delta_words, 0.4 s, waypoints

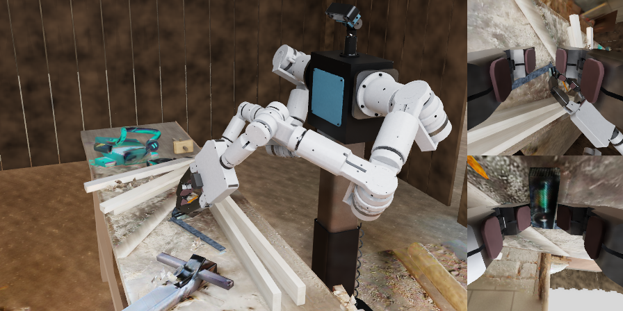R -181 860 1740, -50 77 -38, 63 3 -77, 37. L -160 705 1507, -50 68 54, -26 -71 66, 41. Camera 878, 0 34 94, 100 0 0

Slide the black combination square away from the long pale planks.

R left 2 near 6 ccw 4 tipleft 1 close 1 L tipaway 0 close 1
